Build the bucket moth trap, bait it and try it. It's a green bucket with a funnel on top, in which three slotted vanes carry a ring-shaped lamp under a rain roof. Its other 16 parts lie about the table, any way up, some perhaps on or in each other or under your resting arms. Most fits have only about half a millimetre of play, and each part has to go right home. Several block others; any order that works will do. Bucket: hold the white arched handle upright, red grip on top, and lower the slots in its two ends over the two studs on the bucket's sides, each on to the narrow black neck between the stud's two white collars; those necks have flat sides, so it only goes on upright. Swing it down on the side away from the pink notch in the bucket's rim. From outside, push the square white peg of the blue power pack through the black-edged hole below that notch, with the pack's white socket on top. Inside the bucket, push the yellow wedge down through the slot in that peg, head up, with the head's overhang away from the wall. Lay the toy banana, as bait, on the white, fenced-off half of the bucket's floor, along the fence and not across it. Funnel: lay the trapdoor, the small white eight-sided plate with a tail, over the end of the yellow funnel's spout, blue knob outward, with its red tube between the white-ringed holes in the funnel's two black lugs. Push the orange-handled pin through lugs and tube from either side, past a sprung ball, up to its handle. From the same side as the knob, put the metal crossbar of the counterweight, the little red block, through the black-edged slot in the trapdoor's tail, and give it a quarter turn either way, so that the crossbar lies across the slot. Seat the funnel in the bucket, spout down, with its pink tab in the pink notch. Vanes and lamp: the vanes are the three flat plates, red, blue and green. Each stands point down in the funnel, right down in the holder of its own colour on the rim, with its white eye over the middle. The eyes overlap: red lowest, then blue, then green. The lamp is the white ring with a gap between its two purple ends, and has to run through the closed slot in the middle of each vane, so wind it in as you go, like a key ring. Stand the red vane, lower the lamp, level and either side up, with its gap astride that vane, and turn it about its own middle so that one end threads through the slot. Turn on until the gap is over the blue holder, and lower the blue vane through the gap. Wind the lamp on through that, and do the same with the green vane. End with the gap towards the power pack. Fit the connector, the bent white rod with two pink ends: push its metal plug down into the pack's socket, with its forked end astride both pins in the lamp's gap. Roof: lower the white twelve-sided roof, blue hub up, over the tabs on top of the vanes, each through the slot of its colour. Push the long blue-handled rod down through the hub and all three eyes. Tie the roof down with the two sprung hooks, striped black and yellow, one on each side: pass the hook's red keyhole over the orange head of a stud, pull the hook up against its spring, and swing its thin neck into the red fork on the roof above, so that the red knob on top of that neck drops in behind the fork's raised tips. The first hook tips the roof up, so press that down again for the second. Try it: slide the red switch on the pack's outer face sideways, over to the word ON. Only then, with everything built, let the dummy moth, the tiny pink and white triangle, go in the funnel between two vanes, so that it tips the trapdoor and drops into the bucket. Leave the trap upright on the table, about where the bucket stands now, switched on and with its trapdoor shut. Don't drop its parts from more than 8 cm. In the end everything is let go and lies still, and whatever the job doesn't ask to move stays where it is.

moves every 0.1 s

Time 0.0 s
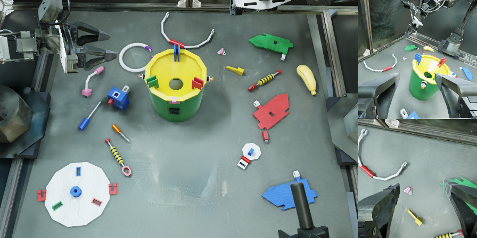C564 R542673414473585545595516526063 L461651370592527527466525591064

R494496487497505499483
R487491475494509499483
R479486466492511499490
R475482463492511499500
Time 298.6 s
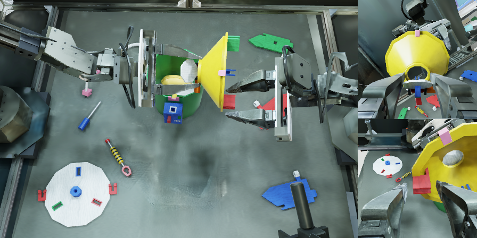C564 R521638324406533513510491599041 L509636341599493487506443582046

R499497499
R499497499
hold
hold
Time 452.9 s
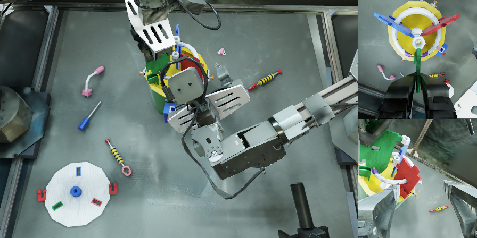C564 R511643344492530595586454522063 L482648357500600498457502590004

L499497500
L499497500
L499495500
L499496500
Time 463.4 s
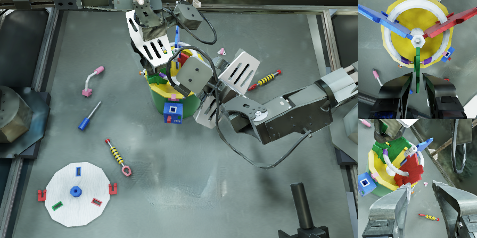C564 R512642347465551578553442562031 L482659357502600499457502590017

R502501505494480493500
R503501505495480494500
R502500505496480494500
R502501504497479495500
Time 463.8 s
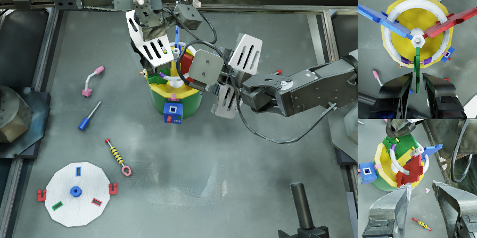C564 R513641348453557567534442574031 L482659357502600499457502590017

R502502503497479496500
R501502504498478497500
R502503504499478498500
R501503504501478499500
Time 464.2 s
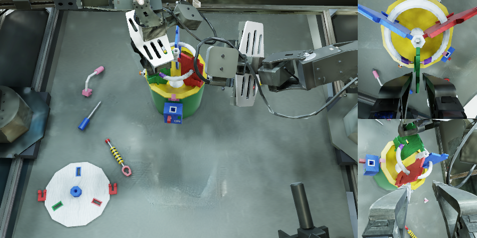C564 R515641350437560550507441580031 L482659357502600499457502590017

R502504504502479500500
R501506503503479501500 L499486500
R501508503504479501500 L498473500
R501509504505480502500 L493464501501504494500
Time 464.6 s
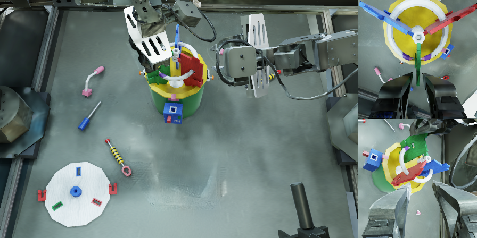C564 R516641352427557537488436576031 L481656357501600499457501590017

R502510504506481503500 L487463501502507489500
R502510505507481505500 L479467501504510485500
R502510505508482505500 L473474502504511483500
R503512505509483506500 L470479503505512482500
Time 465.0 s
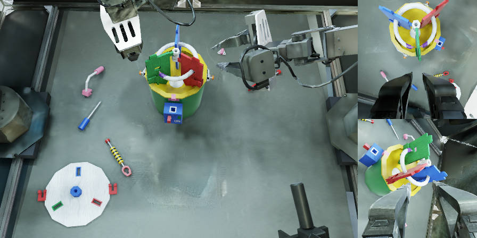C564 R518643355416549523473425561031 L473643356521598501471505595017

R503512505510485507500 L470482504505511482500
R503514505511486508500 L470486504504511482500
R503515506512486508500 L470488504504511482500
R503516507514488509500 L471488504504511483500
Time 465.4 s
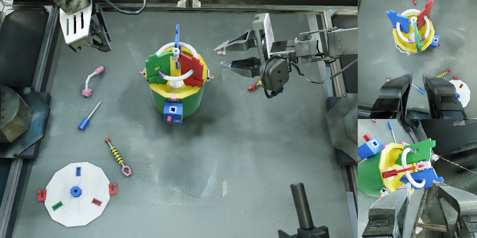C564 R519646356409539514470415543031 L463636357541591502485505599017

R503518507513491509500 L472489503504511483500
R503520508512493509500 L472490503504512483500
R503519509512494509500 L473490503503511483500
R502514508507497506500 L484496503501505490500
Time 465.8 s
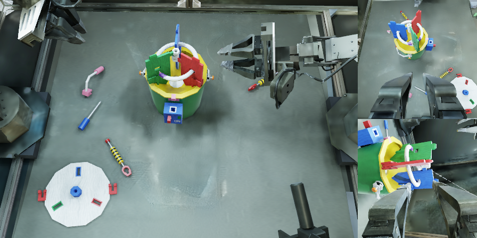C564 R521650359403524510478404518031 L451630358563578499502499600017

R501515508508499506500 L496502502499501496500
R500517508512498507500 L503506500
R497520510514499507500 L504507501
R494519513513501506500 L504507503
